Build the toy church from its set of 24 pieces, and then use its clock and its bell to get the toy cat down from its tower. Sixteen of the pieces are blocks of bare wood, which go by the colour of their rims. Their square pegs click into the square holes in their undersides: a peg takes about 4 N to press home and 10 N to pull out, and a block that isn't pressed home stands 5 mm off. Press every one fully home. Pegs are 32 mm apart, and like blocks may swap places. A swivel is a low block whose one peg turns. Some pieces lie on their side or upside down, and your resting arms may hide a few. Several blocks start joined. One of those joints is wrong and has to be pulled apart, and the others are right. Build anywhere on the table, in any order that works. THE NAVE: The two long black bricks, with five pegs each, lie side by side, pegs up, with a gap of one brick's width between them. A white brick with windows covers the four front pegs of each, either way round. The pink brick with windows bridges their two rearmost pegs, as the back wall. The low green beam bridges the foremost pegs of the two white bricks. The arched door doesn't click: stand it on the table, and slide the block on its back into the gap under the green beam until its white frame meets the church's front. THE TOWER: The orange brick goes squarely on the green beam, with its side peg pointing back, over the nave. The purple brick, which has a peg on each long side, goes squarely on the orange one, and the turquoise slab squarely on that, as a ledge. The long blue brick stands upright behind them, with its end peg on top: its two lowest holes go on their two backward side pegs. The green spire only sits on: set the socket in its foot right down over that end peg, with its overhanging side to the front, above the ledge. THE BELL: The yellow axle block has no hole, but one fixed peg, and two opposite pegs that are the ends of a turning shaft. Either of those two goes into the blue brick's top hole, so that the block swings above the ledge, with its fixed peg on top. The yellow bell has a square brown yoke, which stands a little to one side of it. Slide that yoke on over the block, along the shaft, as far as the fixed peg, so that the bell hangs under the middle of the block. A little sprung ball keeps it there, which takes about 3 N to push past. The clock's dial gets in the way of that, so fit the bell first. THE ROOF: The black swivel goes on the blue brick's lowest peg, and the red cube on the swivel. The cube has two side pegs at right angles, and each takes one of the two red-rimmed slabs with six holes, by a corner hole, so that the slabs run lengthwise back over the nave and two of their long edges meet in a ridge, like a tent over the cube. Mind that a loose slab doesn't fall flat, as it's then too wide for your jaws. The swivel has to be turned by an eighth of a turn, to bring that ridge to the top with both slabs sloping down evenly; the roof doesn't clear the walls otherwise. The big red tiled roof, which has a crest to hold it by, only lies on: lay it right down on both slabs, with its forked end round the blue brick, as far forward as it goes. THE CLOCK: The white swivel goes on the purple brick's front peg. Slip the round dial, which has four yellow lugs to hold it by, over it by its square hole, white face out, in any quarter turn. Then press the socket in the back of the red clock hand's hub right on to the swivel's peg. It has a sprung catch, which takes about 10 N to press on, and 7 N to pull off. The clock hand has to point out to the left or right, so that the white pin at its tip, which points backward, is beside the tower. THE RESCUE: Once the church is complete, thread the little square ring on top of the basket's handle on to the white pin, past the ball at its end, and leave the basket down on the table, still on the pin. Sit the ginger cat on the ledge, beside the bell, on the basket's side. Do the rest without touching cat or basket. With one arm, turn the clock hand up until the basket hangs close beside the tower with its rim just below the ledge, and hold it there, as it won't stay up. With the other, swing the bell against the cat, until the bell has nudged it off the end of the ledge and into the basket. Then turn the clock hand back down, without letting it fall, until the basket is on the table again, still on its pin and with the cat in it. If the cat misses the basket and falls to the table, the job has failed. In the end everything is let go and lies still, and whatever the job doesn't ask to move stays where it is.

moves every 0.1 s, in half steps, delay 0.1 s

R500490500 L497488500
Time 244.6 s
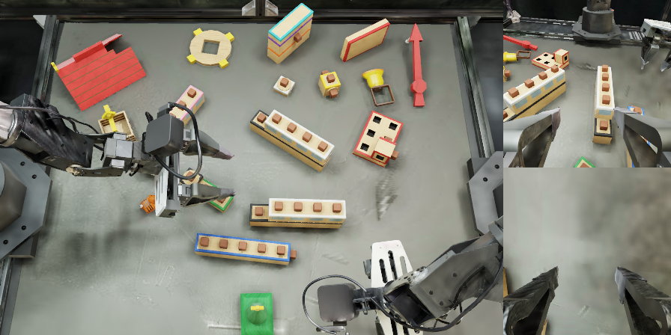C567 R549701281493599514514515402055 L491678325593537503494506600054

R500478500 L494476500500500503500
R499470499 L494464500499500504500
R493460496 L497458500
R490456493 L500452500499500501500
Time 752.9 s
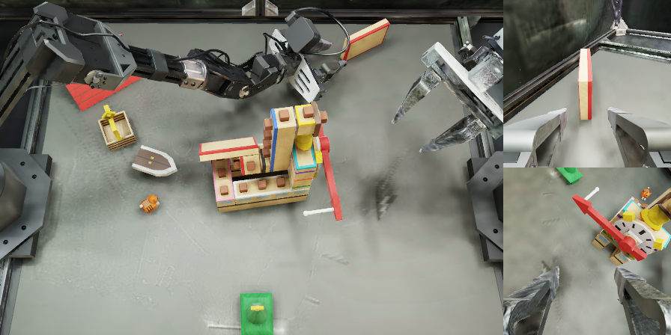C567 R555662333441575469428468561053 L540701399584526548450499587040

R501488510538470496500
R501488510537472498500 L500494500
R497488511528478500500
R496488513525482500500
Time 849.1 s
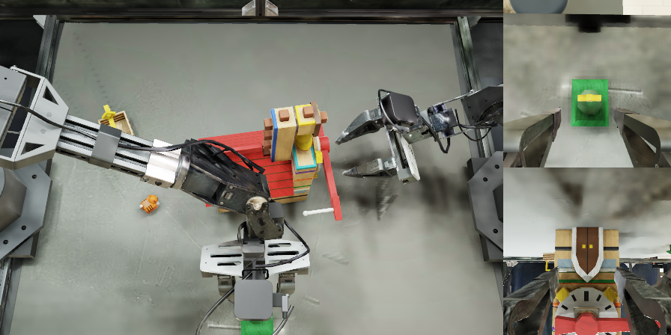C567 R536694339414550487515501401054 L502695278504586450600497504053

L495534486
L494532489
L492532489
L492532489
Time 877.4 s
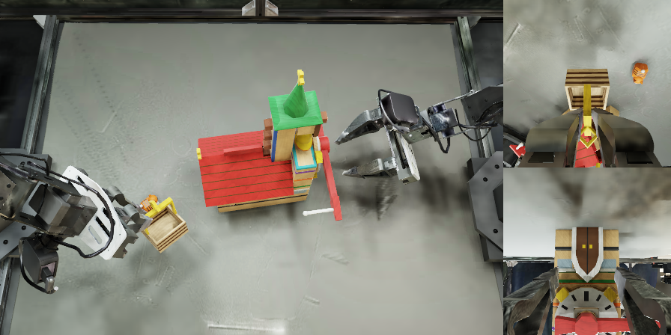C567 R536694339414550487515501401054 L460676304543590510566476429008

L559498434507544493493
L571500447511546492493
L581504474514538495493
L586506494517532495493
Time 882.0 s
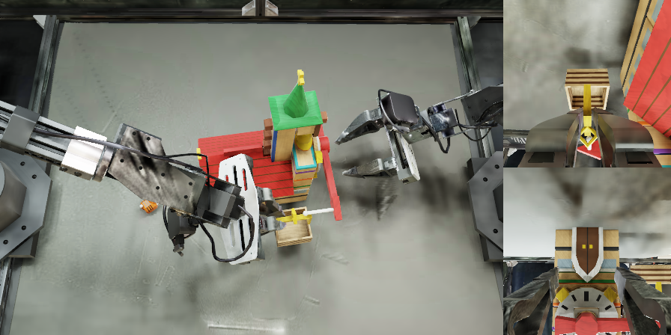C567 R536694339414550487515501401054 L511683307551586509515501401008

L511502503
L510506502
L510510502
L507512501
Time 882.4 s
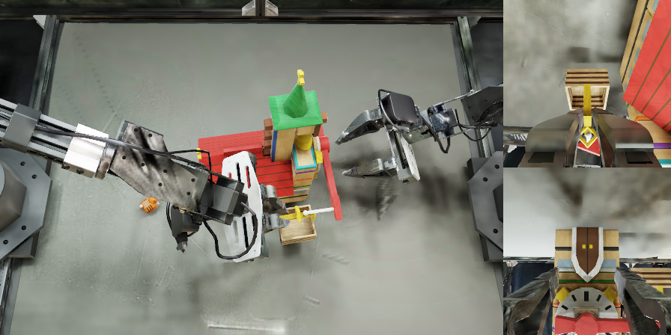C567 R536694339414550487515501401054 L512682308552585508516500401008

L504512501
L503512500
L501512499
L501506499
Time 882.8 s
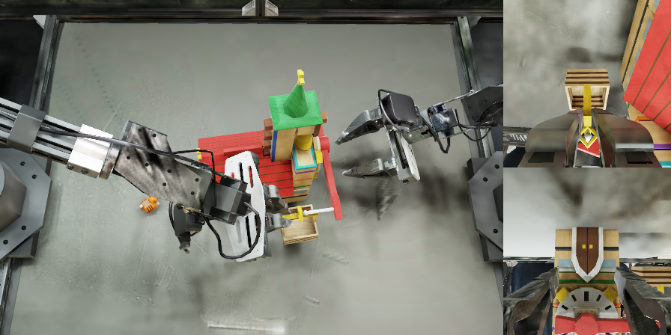C567 R536694339414550487515501401054 L513682308551585508516500401008

L500504500
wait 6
L503500500
L503498500
L507498501
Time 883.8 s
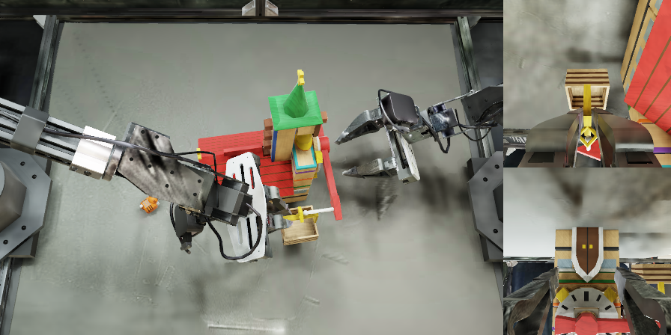C567 R536694339414550487515501401054 L513683308551586509515501401008

L507498504
L506500503
L508500503
L508500503
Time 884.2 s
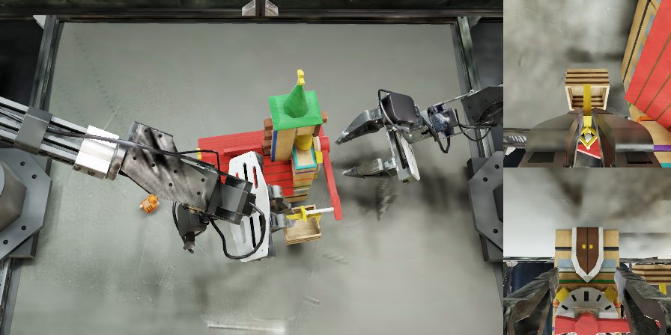C567 R536694339414550488515501401054 L514683308551586509515501401008

L508498503
L508500503
L510500502
L506500503
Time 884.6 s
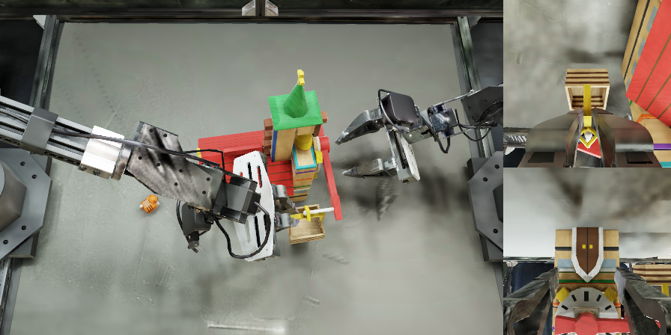C567 R536694339414550488515501401054 L516683308551586509515501401008

hold
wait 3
L504500501
L506502500
L507504501
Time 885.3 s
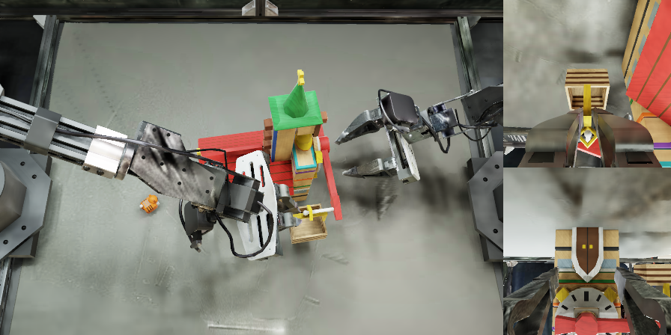C567 R536694339414550488515501401054 L517683309551586509516501401007

L506508503
L504510501
L501514501501500501493
L501516501
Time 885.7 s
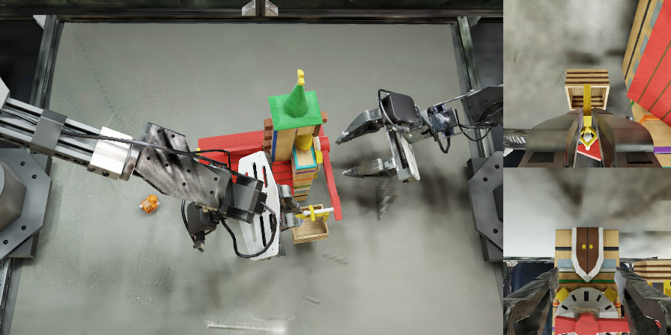C567 R536694339414550488515501401054 L517684309550586509516501401008

L500516500500498500493
L501518501
L497520500500496500493
L497522500
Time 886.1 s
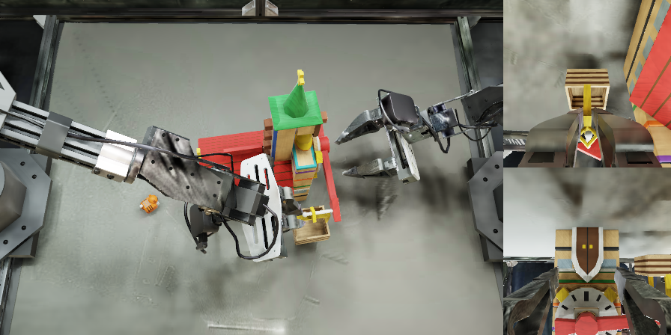C567 R536694339414550488515501401054 L518686309551586509516501401008

L493526501501496501493
L492526500501496501493
L493524499500494503493
L492522497
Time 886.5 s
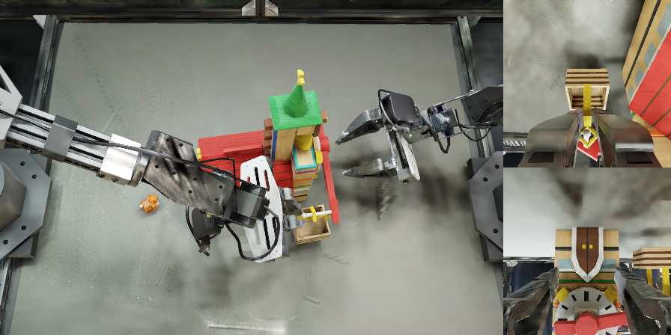C567 R536694339414550488515501401054 L519689310551586511519501402008

L492522497501496501493
L493522499
L490524498500496503493
L492522497
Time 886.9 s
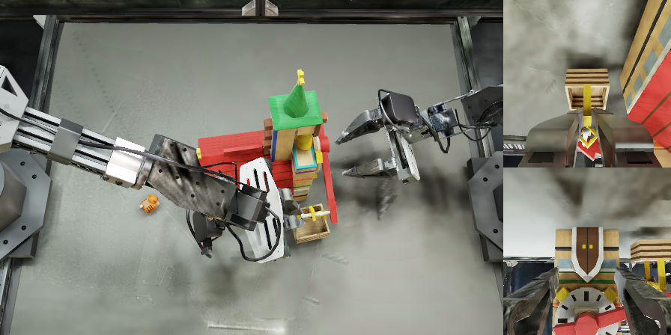C567 R536694339414550488515501401054 L519692311550586513522501402008

L490522496
L492520497501498501493
L490520498
L492518497
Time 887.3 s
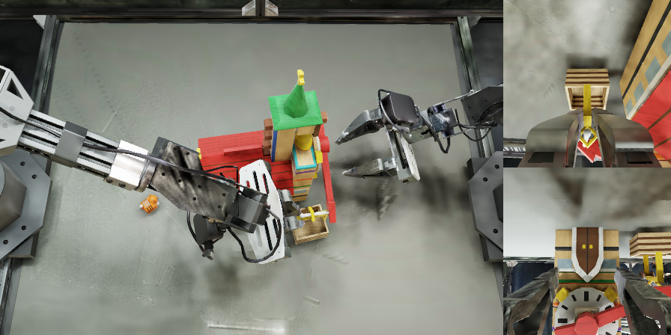C567 R536694339414550488515501401054 L519694311550586513524501403008

L490516496
L492514494
L492510494
L490510496
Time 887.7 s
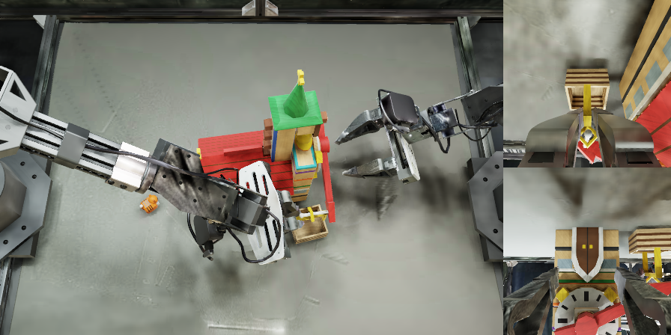C567 R536694339414550488515501401054 L518695311550586514524502403008

L492508494
L490510496
L493506496
L496504496
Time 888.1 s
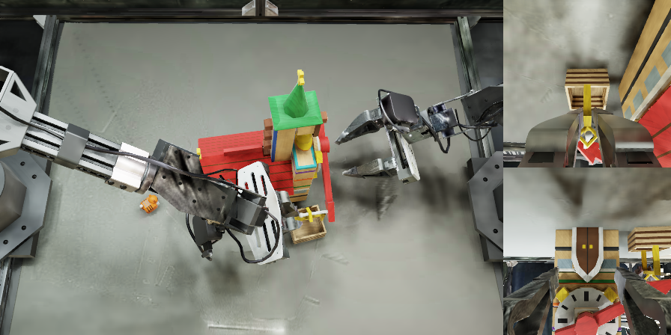C567 R536694339414550488515501401054 L518696312549586514524502403007

L496502499
L496502496
L496502496
hold
hold
hold
L499502496
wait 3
R500500500507496501490 L499500496500500500514
R501498501516490504490 L500500497500500500513
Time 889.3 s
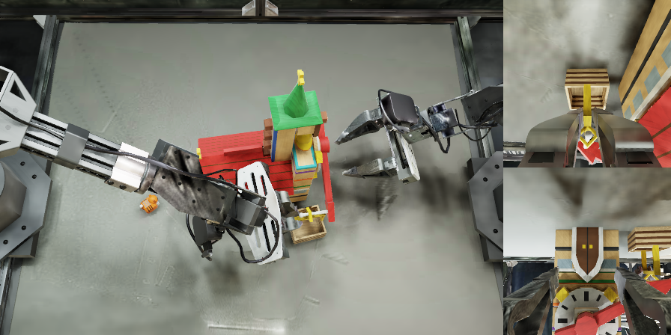C567 R536694339414550487515501401052 L518696312549586514524502403009

R500496503517490506494 L493490493499502499510
R503498503517490506500 L490480498
R501500501511494506500 L494474503
R503500503510494504500 L494466500
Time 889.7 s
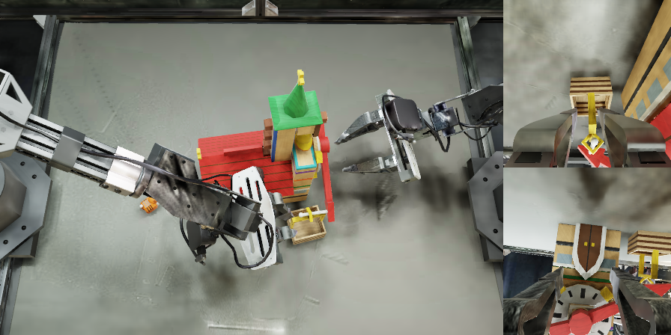C567 R536693339413548487521513403045 L515696309548587513523502403019

R503500500510494504500 L493464499
R504502501511494503500 L492460497
R503500500510496504500 L490460498
R503500503508496503500 L490458498
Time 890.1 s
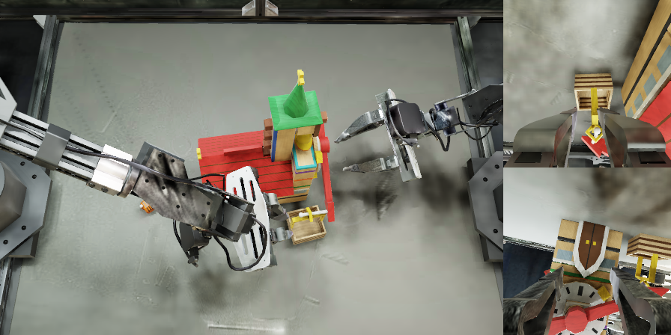C567 R536693339412546487525521405045 L513693308549586513523502403019

R504500501508496503500 L492458500
R504500501508496503500 L490458498
R503502500508496503500 L487462498500498497526
R503502503507498501500 L484466496499498499526
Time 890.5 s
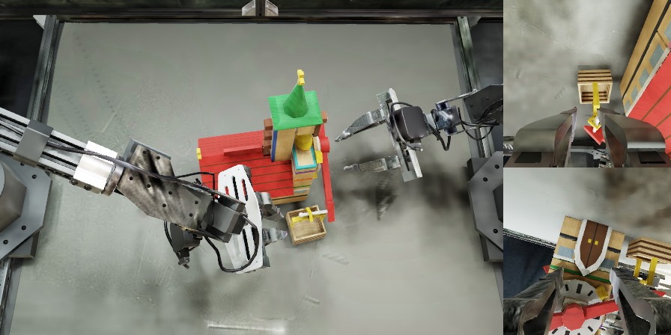C567 R536693340412545487528527408045 L510688306549586513523502403025

R503500500506498503500 L483466497499496499514
R504500501506496503500 L483466497
R504502501506498503500 L489472500
R503502500504498501500 L484478498500496497500
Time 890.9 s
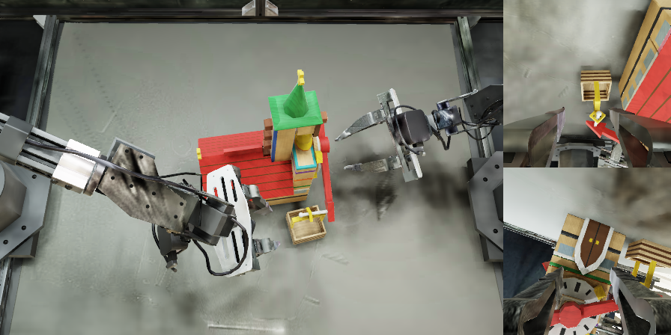C567 R536692340411544487530533410045 L506683304548587513524502403045

R503502500504498501500 L479484501500494497500
R503502500504498501500 L475488500499494499500
R504502501504500501500 L473488501499494499500
R504500501504498501500 L473488501500494500500
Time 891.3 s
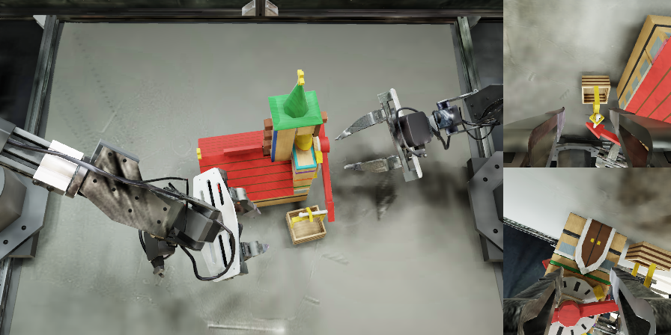C567 R536692340411543487531537412045 L502682303547587514526501404045

R503500500504498501500 L473486498501494499500
L476488498500494497500
R503502500504498501500 L476492501499494499500
L474492505499494499500
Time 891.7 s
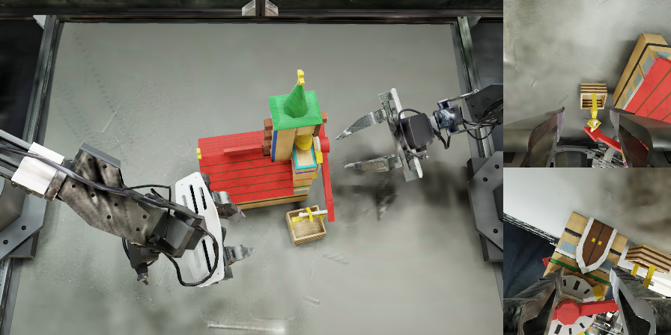C567 R536692340410543487532540414045 L496682301546587515529501404045

R503502500504500501500 L474492505500492497500
R503500500504500501500 L473492504500492497500
R503500497504498501500 L472492502501494499500
R503500500 L473494504501494499500
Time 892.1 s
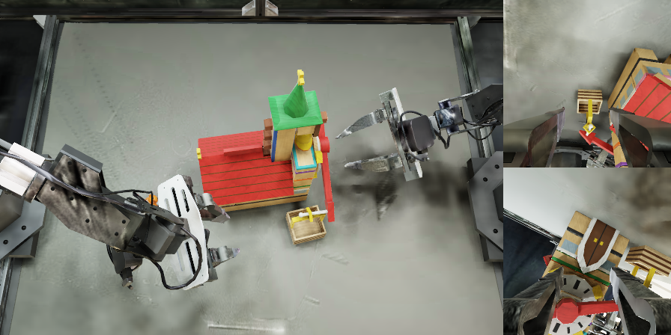C567 R536692341410542487532544416045 L490681301546588516533500406045

R503500500503498503500 L473496504500494500500
L479496504
R504502499503498500500 L480496508500494497500
R504502499503498500500 L477498511500492497500
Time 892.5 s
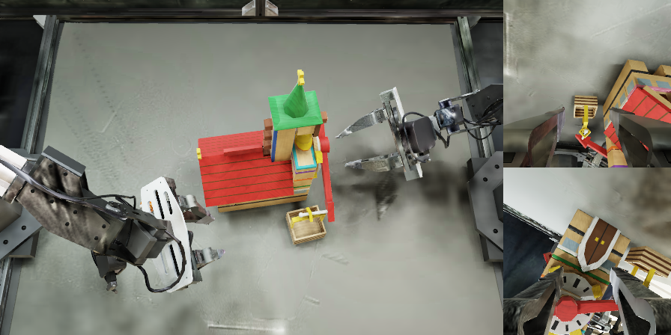C567 R536692341410541487533547418045 L485681300545588517535501406045

R503502500504500501500 L473500510501492499500
R504502501504500501500 L472500511501492499500
R503502500504498501500 L473500510501492499500
R504502499 L472502511501492499500
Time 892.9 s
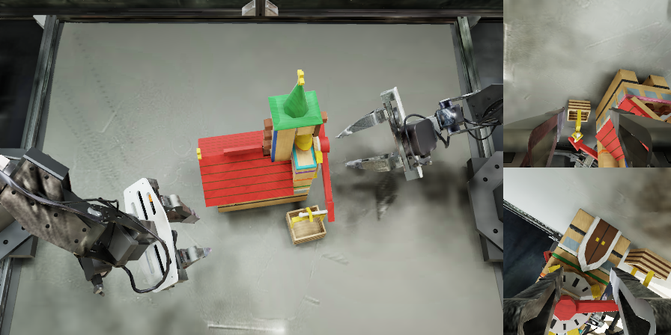C567 R536692341409540487534550420045 L479682301544587519539500408045

R504502499503498500500 L472500511501492499500
R504502499 L479500510500494500500
R504500499504500501500 L481500510500494497500
R504502501504500501500 L477506514501492499500
